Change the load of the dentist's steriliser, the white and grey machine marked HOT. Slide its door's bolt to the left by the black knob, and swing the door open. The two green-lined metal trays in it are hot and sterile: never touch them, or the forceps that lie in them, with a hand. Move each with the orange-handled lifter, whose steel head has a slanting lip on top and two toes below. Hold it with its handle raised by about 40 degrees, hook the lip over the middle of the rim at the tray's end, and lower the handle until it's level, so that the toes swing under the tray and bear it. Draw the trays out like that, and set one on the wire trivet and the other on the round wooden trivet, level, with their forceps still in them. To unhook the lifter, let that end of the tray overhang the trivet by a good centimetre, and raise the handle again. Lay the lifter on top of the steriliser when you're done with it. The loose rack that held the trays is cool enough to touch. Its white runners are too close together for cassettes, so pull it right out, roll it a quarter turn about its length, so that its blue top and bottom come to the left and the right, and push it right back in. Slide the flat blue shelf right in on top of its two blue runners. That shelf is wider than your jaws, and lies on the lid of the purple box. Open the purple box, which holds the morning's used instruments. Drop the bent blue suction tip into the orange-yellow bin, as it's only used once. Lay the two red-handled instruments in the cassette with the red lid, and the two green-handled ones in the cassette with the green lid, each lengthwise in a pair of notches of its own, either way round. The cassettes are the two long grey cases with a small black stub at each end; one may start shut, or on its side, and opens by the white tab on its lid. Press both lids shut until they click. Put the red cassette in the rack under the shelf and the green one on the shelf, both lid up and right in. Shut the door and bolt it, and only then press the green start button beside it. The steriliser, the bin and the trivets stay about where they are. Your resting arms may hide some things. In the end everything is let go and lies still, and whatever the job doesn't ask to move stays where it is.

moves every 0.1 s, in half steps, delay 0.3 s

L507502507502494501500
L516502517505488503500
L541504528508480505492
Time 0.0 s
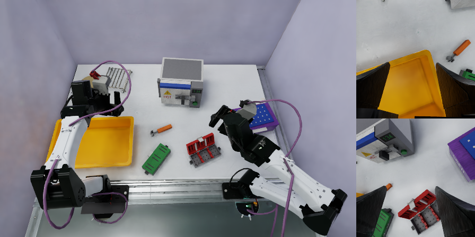C561 R548684356498543590589541482084 L433693376530564571595485473083

L561502542516472505492
L591500551520466505484
L610502559524462503490
L628506558524462503483
L636510554525464501489
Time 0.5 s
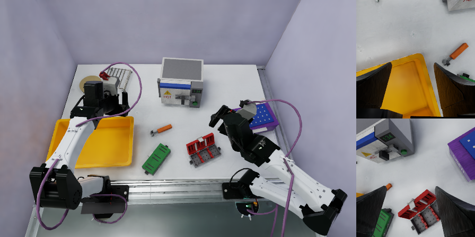C561 R548684356498543590589541482084 L442695377526564572596488476075

L640508551525464501483
L644494556526466500490
L646480560530468497490
L646480557530470497500
L626488547524474499500
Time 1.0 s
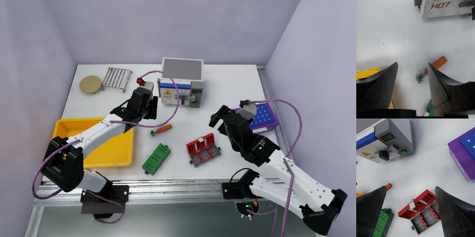C561 R548684356498543590589541482084 L473705380516564575598497482050

L612492539520478498500
L585488534517484496500
L564484530512488496500
L530480523509490496500
L511478521508490498500
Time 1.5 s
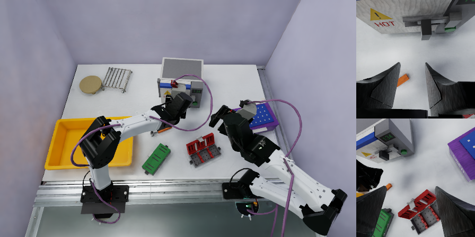C561 R548684356498543590589541482084 L505710385510556582599501487044

L498480515507490500500
L496480514507492500500
L497480512506492499500
L497482512506492499500
L498484511506494499500
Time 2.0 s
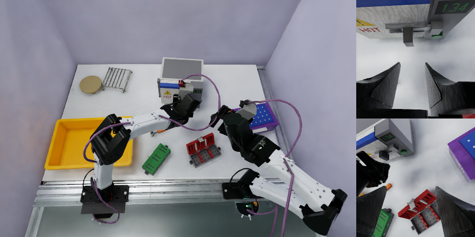C561 R548684356498543590589541482084 L509709387509555583599500489044

L497492508504496500500
L498500503
hold
hold
hold
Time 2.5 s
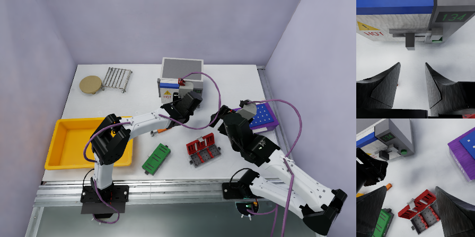C561 R548684356498543590589541482084 L509707388507553585600500492044

L502496501
L503496499
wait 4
L503498507
L504500512
L506504525
L505510534499502497500
L500518545
L494522551
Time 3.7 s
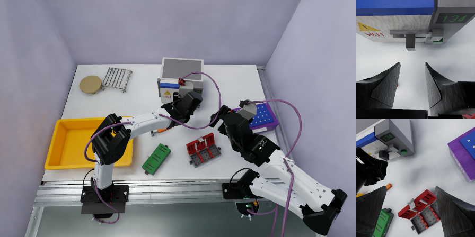C561 R548684356498543590589541482084 L510707389506552585600500492044

L494518551
L498516546
L501512533499504502500
L500510526
L500508519497504501495
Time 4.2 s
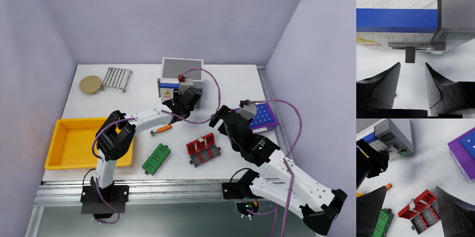C561 R548684356498543590589541482084 L510709396505552585600499494044

L499508513497504501495
L495506511497504501493
L495508508497504501493
L495508508497504501493
L495508508497504501493
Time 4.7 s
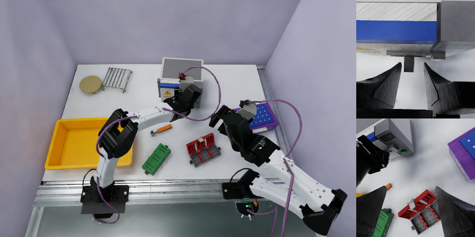C561 R548684356498543590589541482084 L510710399505552586600499494039

L496508507497504501493
L498508503497502501493
L503506499499502502493
L504504498500502500493
L501502498500500500493
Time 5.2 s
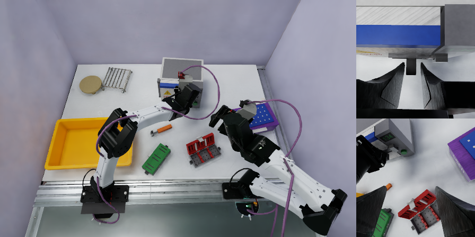C561 R548684356498543590589541482084 L509710400506552585600500493027

L501498498500500500493
L499500497500500500493
L502500497500500500493
L502500497501500498493
L502500497501500498495
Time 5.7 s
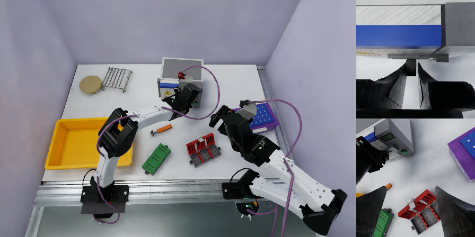C561 R548684356498543590589541482084 L509711401506553585600500493017

L502500497501500498495
L497498498501500498506
L491498499
L478498501501502498500
L467496503
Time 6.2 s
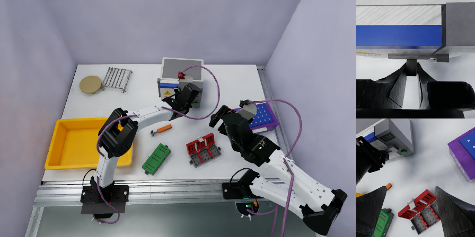C561 R548684356498543590589541482084 L509711401506553585600500493016

L456498503
L443498505
L439500504
L434500504497492505500
L444502503496490507500
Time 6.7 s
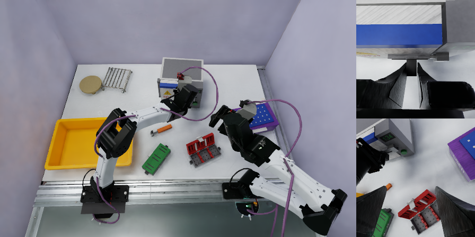C561 R548684356498543590589541482084 L509711400511551585599497489017

L457502501495488508500
L468502502495490508500
L477500500496490507500
L476500501496490507500
L476500501496490507500
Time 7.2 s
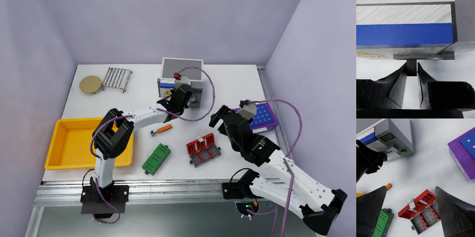C561 R548684356498543590589541482084 L507711400512551585599497488017

L476500501496490507500
L476500501496490507500
L476500501496490507500
L476500501496490507500
L476500501497490505500
L476500501499492506500
L478500501500492504500
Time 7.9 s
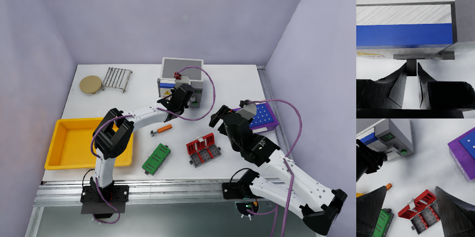C561 R548684356498543590589541482084 L507711400511552585599498488017

L480500502500494504500
L481500500500494504500
L486500500
L488500500
L491500499
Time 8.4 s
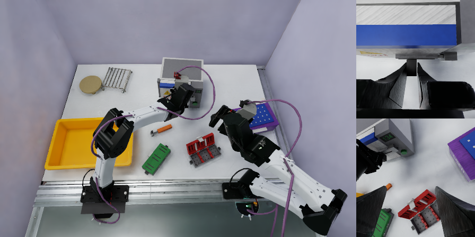C561 R548684356498543590589541482084 L506711400509553585600499491016

L493500500
L493500500
L493500500
L494500501
L496500500
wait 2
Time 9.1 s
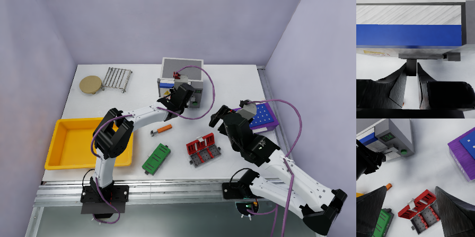C561 R548684356498543590589541482084 L505711401507553585600499492016

hold
L502498497501510498500
L505496492501518498500
L509494482502534497500
L516492475505550496500
L513490461505570496500
L513490452505584496500
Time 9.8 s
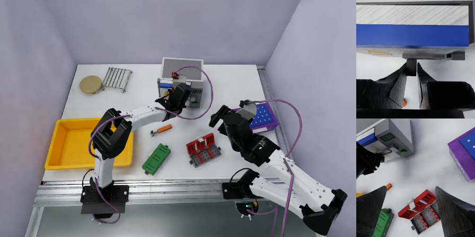C561 R548684356498543590589541482084 L503711400508553584600500490016

L504492441504598498500
L498494435504608498500
L487500431504614498500
L479504428504616498500
L469506429502616497500
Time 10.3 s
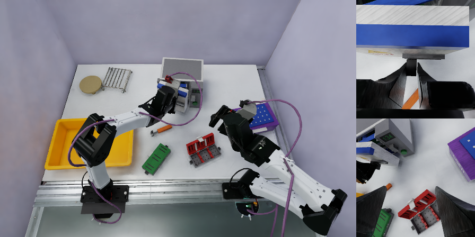C561 R548684356498543590589541482084 L496711393536554576590499457016

L462510429499616497500
L457512433498612496500
L451512434494608494500
L458510446491596492500
L461510457489586488506
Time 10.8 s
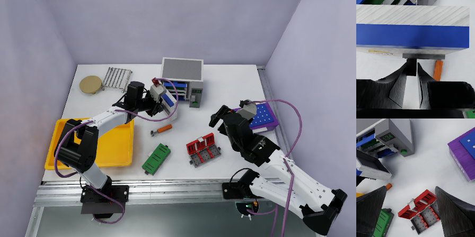C561 R548684356498543590589541482084 L481711387569554548556501417017

L462506470489572488500
L460504477489562488500
L455500489486552489500
L449498499486542489500
L451498510486532489500
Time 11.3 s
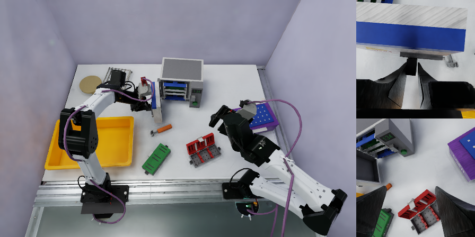C561 R548684356498543590589541482084 L468711388581556514515502401018

L457496520487524487500
L469496523489516488506
L476496527493510489500
L484498530497504489500
L488498535500500488500
